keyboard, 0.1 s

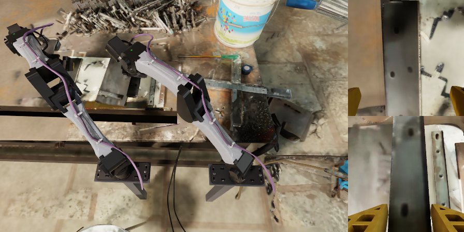R -152 707 611, -3 82 56, 99 9 -7, 41. L -494 709 625, 3 92 40, 100 -3 -3, 92. Camera 803, 1 88 48, 100 -1 0

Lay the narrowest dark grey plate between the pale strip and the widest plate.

R> f1 x41
